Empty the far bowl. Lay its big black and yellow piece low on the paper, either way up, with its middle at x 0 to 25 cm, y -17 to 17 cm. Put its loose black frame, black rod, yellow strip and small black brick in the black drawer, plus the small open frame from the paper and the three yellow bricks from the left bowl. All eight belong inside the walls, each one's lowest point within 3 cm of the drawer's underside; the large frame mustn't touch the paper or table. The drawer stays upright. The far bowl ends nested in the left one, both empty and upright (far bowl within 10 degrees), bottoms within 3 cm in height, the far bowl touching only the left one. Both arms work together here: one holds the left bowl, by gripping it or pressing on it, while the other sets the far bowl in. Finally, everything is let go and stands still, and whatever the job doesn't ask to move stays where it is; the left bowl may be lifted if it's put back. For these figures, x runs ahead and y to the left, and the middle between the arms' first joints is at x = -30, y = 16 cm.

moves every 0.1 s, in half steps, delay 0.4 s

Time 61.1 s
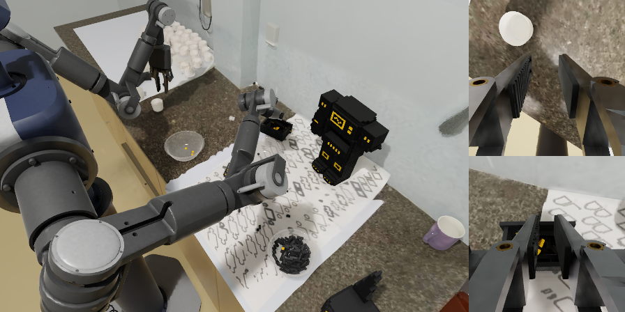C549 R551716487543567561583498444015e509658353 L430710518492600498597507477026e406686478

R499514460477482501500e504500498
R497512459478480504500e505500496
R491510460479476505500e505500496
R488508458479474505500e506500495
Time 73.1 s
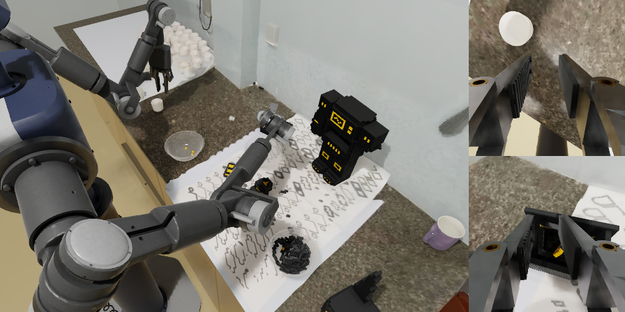C549 R546723493517563575596507472025e501672352 L430710518492600498597507477026e406686478

R493496500498496499500e503500500
R472484495493488493500e509494497
R448474488484478484500e519486494
R429470475477466474500e526478494
R417476454470460469500e531472490
R414488428462458467500e535468488
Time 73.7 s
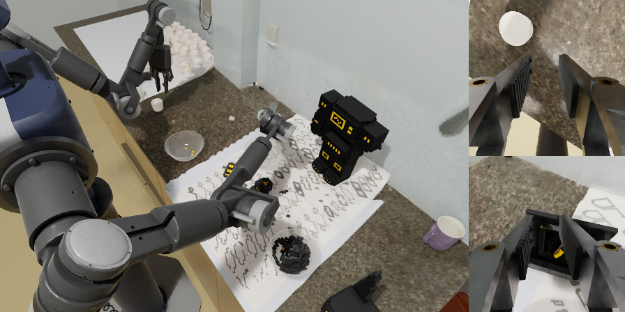C549 R544722492516564575596506474025e502671352 L430710518492600498597507477026e406686478

R422500402457458460500e538462487
R440510380454462458500e539460486
R463518367454466458500e536460486
R485516368457470460500e534462487
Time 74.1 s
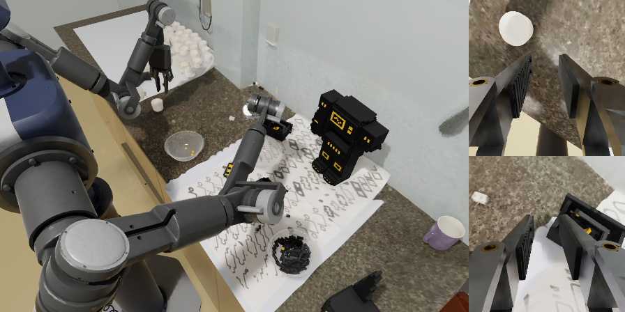C549 R528718484511576564599485501025e507667350 L430710518492600498597507477026e406686478

R501512376461476465500e528466488
R508506401469484474500e520472492
R510502441483492483500e513482495
R505500479495498494500e504494498
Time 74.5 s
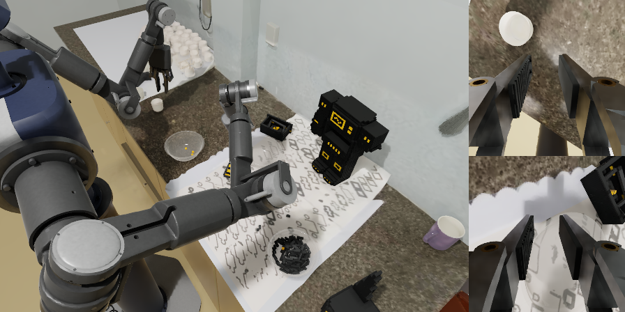C549 R516721453524591535584463540025e515659347 L430710518492600498597507477026e406686478

hold
hold
hold
hold
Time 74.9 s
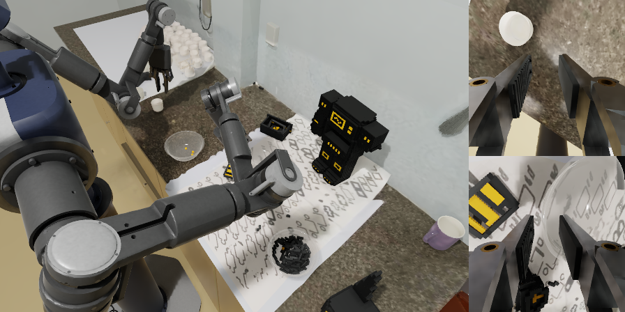C549 R517722439534591523575459552025e519654345 L430710518492600498597507477026e406686478

L506500495501506498500e500502497
L524506480501524498500e498508489
L546516459503546500500e498514479
L562522431503564500500e495520469
L572528404501578498500e493524461
L573532381501588498500e493526454
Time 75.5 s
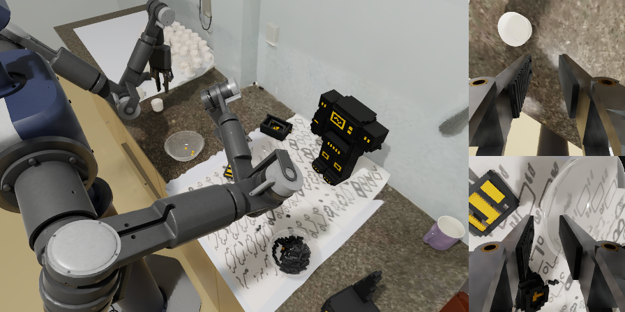C549 R517722439534591523575459551025e519654345 L431710517492600499596507472026e405686477

L567536359498592499500e491526450
L556536346494592498500e491524450
L540532348494584498500e492522453
L526524362494570498500e493518458
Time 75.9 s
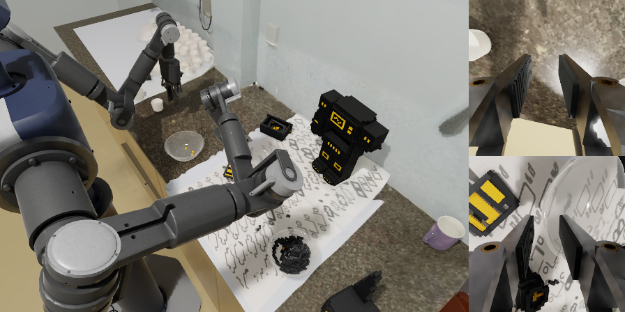C549 R517722439534591523575459551025e519654345 L445715501495600504570507429026e404690471

L512518389494554498500e494512467
L505510433496532499500e496508478
L501504474498512499500e499502492
L499502494
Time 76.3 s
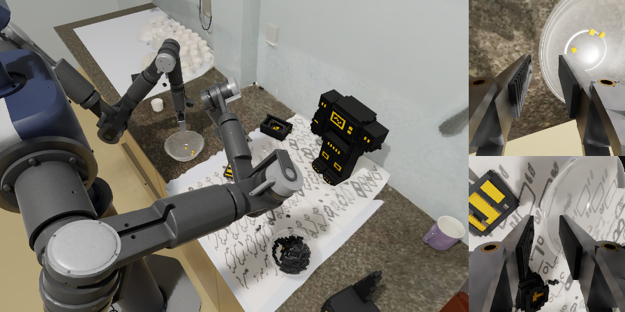C549 R517722439534591523575459551025e519654345 L456722470499600503512503401026e403695461

hold
hold
hold
L514528498500502500500e494504501
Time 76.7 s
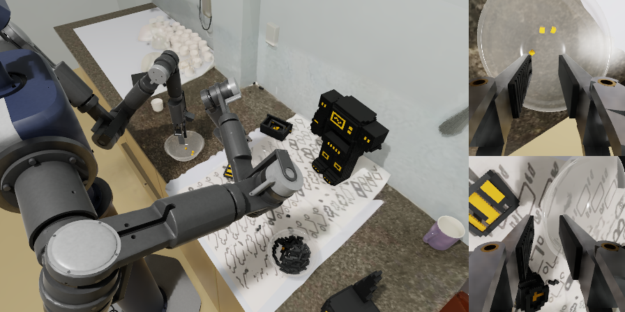C549 R517722439534591523575459551025e519654345 L457723458500600500491500400026e402696457

L536580494500506500500e479516502
L529594496500508503500e474518502
L507550500e487510501
L497512500
hold
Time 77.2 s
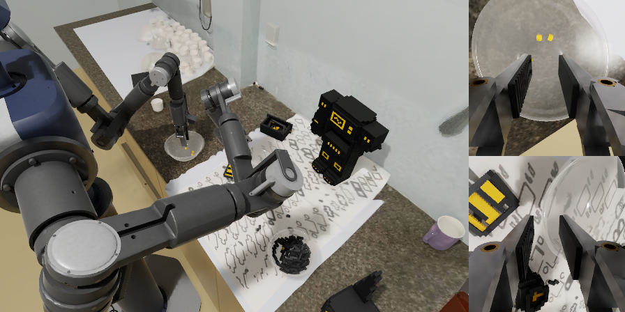C549 R517722439534591523575459551025e519654345 L462730457502600499488499401026e401698457

hold
hold
L500506503
L499512504
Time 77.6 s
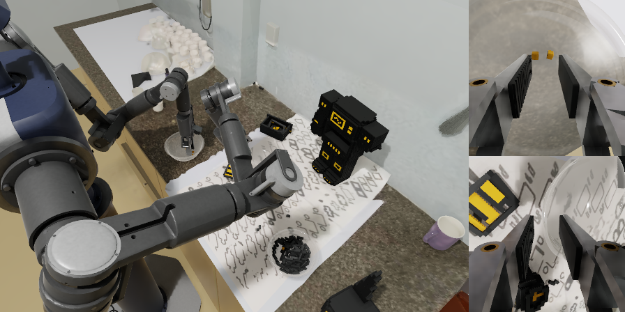C549 R517722439534591523575459551025e519654345 L463737456500600499486499401026e398700458

L498514503e491500538
L498514503e491498548
L496510512
L498506506
Le500496522
Le500496522
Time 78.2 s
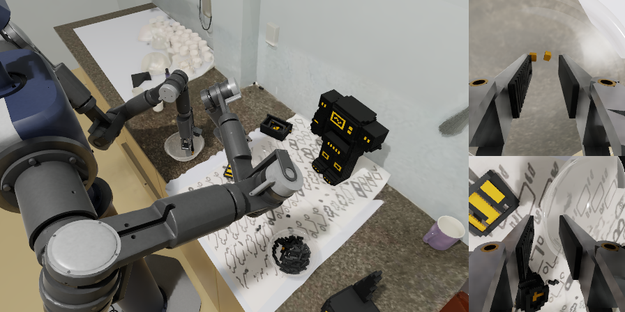C549 R517722439534591523575459551025e519654345 L463740457500600499486499401026e397700461

L499500504502500501495
L500500500500500500495
L500500500500500500494
L500500500500500500494
